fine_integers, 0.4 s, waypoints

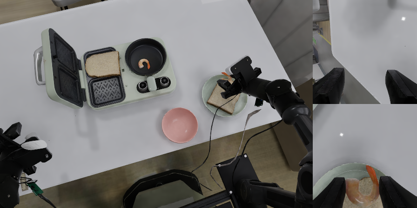R 380 -335 105, 63 18 -75, 36 -93 7, 39. L 326 338 196, 77 11 -63, -63 -6 -77, 49. Camera 146 -15 763, 30 -7 -95, -25 -97 -1
38025,-33463,10469,-28308,-5625,-10784,3850,32615,33759,19560,-17645,15784,-7259,4852

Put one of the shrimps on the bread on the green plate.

37280,-34652,7613,-28324,-3817,-10499,3794,32615,33742,19572,-17637,15787,-7256,4923
